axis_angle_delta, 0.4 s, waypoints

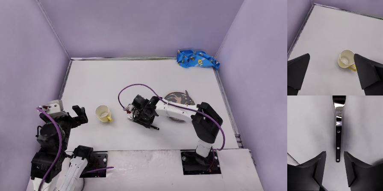R 194 -20 53, 9 22 -97, 92 -38 0, 40. L 164 326 292, 97 13 -21, 16 -98 13, 91. Camera -152 15 936, 52 -2 -85, -2 -100 1

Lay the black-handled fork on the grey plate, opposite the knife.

right position: 0.6 0.2 -4.4; rotation: 0.25 -0.32 -0.91 0.7; gripper: 4.0
left position: 0.0 0.0 0.0
